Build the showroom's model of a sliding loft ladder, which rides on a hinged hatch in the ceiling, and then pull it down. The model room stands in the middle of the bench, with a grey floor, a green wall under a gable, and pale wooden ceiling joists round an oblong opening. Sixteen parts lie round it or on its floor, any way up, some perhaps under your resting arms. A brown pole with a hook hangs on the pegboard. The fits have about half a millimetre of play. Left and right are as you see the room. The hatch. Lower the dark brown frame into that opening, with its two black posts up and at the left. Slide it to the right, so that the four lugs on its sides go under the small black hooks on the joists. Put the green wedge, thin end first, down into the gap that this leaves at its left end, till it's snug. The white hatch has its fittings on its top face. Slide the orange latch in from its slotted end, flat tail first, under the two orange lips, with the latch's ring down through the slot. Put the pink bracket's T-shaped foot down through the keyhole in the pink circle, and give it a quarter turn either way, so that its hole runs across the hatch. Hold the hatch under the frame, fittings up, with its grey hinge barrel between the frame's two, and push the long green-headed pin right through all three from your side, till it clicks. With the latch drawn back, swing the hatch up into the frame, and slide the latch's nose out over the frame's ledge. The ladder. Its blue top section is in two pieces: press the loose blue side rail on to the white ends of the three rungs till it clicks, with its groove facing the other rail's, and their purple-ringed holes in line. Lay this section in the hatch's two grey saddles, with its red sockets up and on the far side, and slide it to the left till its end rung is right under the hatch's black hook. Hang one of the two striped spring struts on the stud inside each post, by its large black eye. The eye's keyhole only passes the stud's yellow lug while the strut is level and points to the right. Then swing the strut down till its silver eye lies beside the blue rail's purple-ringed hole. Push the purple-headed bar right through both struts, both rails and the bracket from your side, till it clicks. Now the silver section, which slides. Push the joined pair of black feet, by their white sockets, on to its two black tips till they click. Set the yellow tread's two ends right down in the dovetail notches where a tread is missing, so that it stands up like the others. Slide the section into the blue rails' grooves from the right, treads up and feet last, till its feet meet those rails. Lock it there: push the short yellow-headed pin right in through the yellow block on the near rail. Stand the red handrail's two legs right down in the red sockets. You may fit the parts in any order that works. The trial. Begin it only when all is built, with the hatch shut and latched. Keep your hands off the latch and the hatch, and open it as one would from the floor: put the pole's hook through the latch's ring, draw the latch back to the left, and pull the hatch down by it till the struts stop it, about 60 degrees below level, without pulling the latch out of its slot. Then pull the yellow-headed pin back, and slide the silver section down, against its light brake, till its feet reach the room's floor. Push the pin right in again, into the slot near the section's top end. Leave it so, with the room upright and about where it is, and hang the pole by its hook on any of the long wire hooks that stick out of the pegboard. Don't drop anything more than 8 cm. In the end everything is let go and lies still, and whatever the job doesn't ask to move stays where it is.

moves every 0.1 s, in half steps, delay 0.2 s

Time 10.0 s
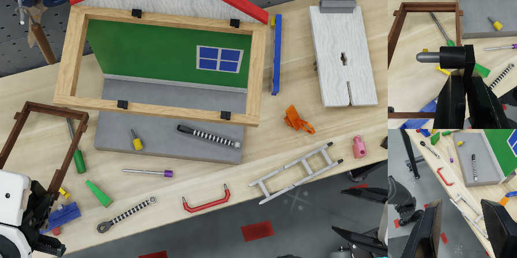C575 R540654265422556528526488596031e595615213 L454673273524573564596489476005e454632200

R486496521496476493500e518494575 L549490488518522494496
R490508522501472488500 L546492491530520495496
R484514529512466485500 L548494491542520498496
R487524528515466481500 L545492493545518501496
R484528529520468478500 L552492491545518501496
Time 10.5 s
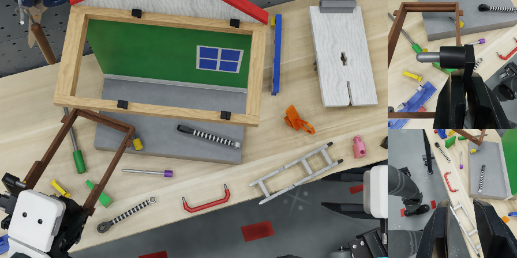C575 R535651271421560509500486599023e598616230 L466672268539562568590489459005e458632194

R482528530522468479500 L561492487543520501496
R482524530522468479500 L574492486539524500496
R481522532522470477500 L583492484535528501496
R490516524515480481500 L563494487523522500496
R501514513507492489500 L566494490519522499496
